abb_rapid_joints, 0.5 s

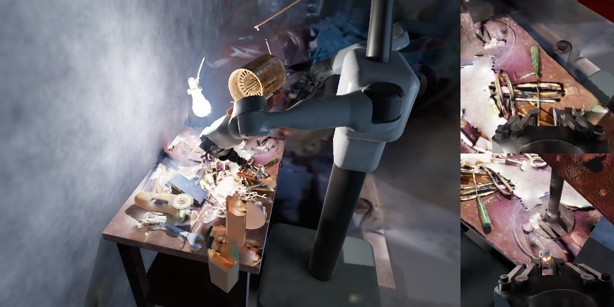R joints 20 -30 -84 113 46 -15 -35, 285 -440 144, 44 33 -83, 62 -79 2, 18. L joints 156 74 -81 -64 -52 -17 55, 416 -48 85, -41 -53 -74, -81 58 3, 24. Camera 210 1049 925, 21 -80 -57, -97 -25 0
T_ROB_R: MoveAbsJ [19.9,-29.9,-83.6,113.3,45.9,-15.1,-35.3], vmax, fine, tool0;
T_ROB_R: g_MoveTo 17.6;
T_ROB_L: MoveAbsJ [156.3,74.5,-81.4,-63.6,-51.8,-16.7,55.0], vmax, fine, tool0;
T_ROB_L: g_MoveTo 24.3;

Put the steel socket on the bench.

T_ROB_R: MoveAbsJ [26.8,-9.9,-109.8,103.2,58.9,-4.4,-11.7], vmax, fine, tool0;
T_ROB_R: g_MoveTo 3.4;
T_ROB_L: MoveAbsJ [155.5,75.2,-79.5,-63.6,-53.3,-17.5,54.4], vmax, fine, tool0;
T_ROB_L: g_MoveTo 24.2;
